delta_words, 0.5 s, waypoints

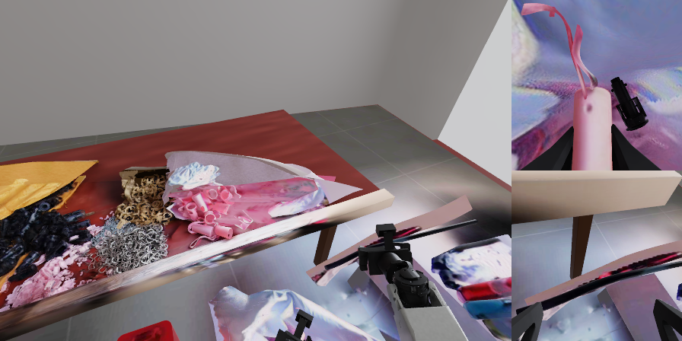R 361 647 456, 11 49 86, 98 -18 -2, 89. L 120 873 278, 29 83 48, 86 -1 -51, 28. Base. Camera 628, 0 61 79, 100 0 0

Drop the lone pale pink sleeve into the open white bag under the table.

R right 0 tipaway 0 open 1 L right 1 down 15 tipleft 1 close 28
